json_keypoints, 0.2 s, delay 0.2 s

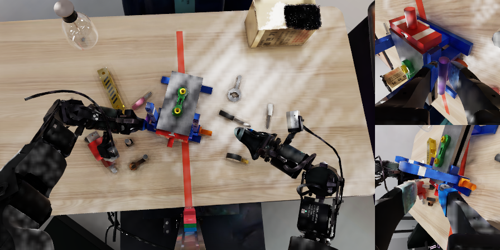R 268 -129 155, 60 73 -33, 14 -50 -85, 24. L 312 103 62, -2 -71 -70, 21 68 -70, 12. Camera 154 1 750, 22 -2 -98, -5 -100 1
{"right": {"points": [196.2, -216.9, 194.2, 265.0, -118.3, 173.3, 271.4, -140.5, 135.9]}, "left": {"points": [313.7, 188.4, 146.2, 315.2, 113.9, 50.8, 308.5, 92.3, 72.9]}}

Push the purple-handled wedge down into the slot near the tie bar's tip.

{"right": {"points": [196.3, -216.8, 194.1, 265.1, -118.2, 173.4, 271.5, -140.5, 135.7]}, "left": {"points": [313.7, 188.8, 145.1, 316.7, 119.3, 44.7, 307.0, 87.7, 76.9]}}
